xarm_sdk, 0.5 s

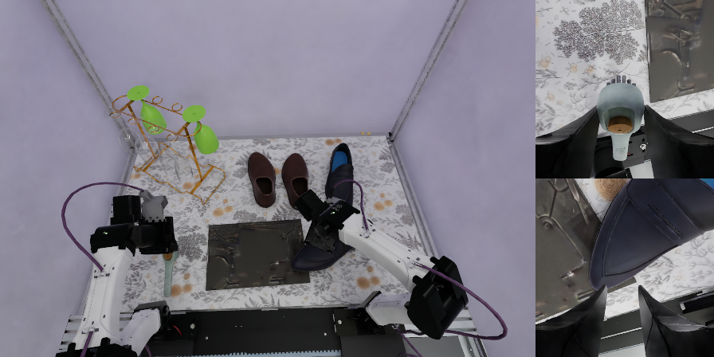R 205 -165 129, 31 -10 -95, -42 -91 -4, 31. L 199 284 158, 43 -22 -88, -8 -97 21, 43. Camera -123 -7 973, 56 -1 -83, -2 -100 0
right.set_servo_cartesian([204.8, -164.8, 128.8, -177.8, -18.9, -25.4])
right.set_gripper_position(286)
left.set_servo_cartesian([199.2, 284.1, 157.9, 166.7, -25.8, 1.0])
left.set_gripper_position(399)

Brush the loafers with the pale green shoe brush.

right.set_servo_cartesian([226.4, -180.8, 136.4, -175.4, -21.7, 3.6])
right.set_gripper_position(280)
left.set_servo_cartesian([199.1, 284.1, 157.8, 166.6, -25.7, 1.0])
left.set_gripper_position(0)
